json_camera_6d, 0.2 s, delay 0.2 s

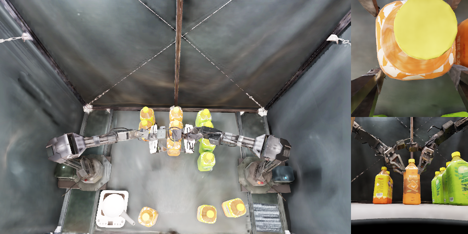R 26 146 1153, -49 34 80, 4 -91 41, 69. L -45 143 1144, 71 29 64, -1 -91 42, 69. Camera 1251, 2 -43 -90
{"right": {"position": [0.026, 0.146, 1.153], "rotation": [-0.872, -0.234, -0.431, 0.039, -0.909, 0.414], "gripper": 0.069}, "left": {"position": [-0.045, 0.143, 1.144], "rotation": [-0.700, 0.303, 0.646, -0.007, -0.908, 0.419], "gripper": 0.069}}

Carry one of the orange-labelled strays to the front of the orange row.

{"right": {"position": [0.042, 0.145, 1.126], "rotation": [-0.881, -0.256, -0.397, 0.061, -0.895, 0.441], "gripper": 0.069}, "left": {"position": [-0.059, 0.143, 1.125], "rotation": [-0.726, 0.281, 0.628, 0.014, -0.907, 0.422], "gripper": 0.069}}
